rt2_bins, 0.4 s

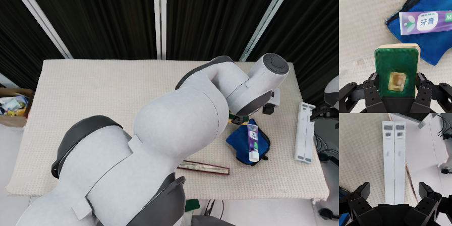R 452 -581 126, -1 0 -100, -28 -96 0, 85. L 494 -263 90, 0 0 -100, -98 18 0, 57. Camera 180 2 848, 37 -1 -93, 3 -100 2

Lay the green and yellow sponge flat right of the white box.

0 128 128 128 128 128 128 0 128 128 128 128 128 128 84
